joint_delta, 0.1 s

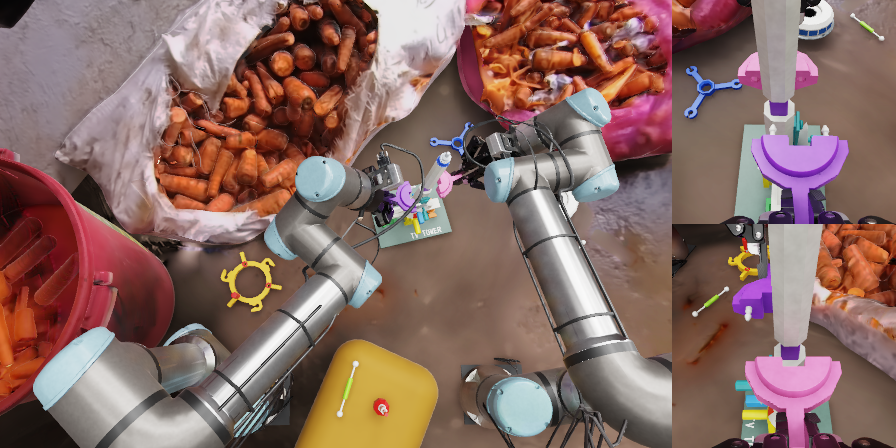R joints -81 -96 -101 -77 128 -275, 493 -186 251, -15 59 -79, 97 23 -2, 13. L joints 47 -94 115 -138 -106 -151, 437 -30 259, 12 -49 -86, -97 -24 0, 13. Camera 139 92 1265, 24 0 -97, 0 -100 0

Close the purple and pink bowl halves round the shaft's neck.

R500500500500500500487 L517523477502494513488
